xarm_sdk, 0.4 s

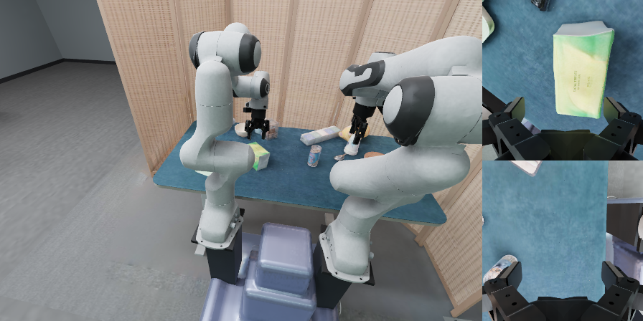R 323 -245 295, -4 1 -100, -100 0 4, 85. L 422 187 157, -39 -3 -92, 67 -70 -25, 85. Camera -571 23 809, 76 19 -62, 24 -97 0
right.set_servo_cartesian([323.3, -245.2, 294.7, 177.9, 0.4, -89.8])
right.set_gripper_position(850)
left.set_servo_cartesian([422.4, 187.3, 157.5, -164.6, 17.0, 48.4])
left.set_gripper_position(849)

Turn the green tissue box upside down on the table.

left.set_servo_cartesian([443.1, 183.8, 134.1, -161.1, 19.0, 50.6])
